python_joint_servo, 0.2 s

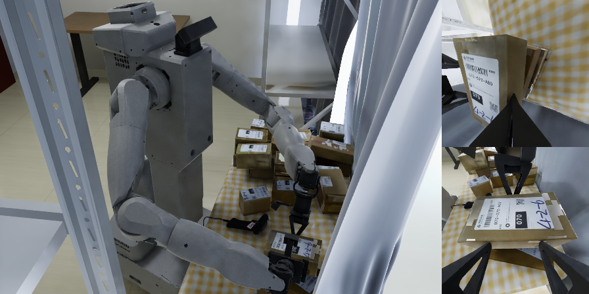R joints -50 -46 60 64 -30 9 80, 638 -232 230, -14 81 -57, 98 18 1, 80. L joints 50 21 -64 -82 -35 -27 64, 611 -112 225, 7 -48 -87, -18 85 -49, 0. Torso joints -446. Base. Camera 867 -1021 1225, -44 70 -56, 85 53 0
right.servo_j([-0.867, -0.810, 1.049, 1.117, -0.532, 0.163, 1.397])
right.gripper.move(0.080)
left.servo_j([0.878, 0.363, -1.125, -1.426, -0.619, -0.474, 1.112])
left.gripper.move(0.000)
torso.move(-0.446)
base.move(0.000, 0.000, 0.000)

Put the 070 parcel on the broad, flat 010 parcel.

right.servo_j([-0.869, -0.788, 1.046, 1.035, -0.534, 0.196, 1.398])
left.servo_j([0.901, 0.307, -1.139, -1.317, -0.643, -0.541, 1.067])
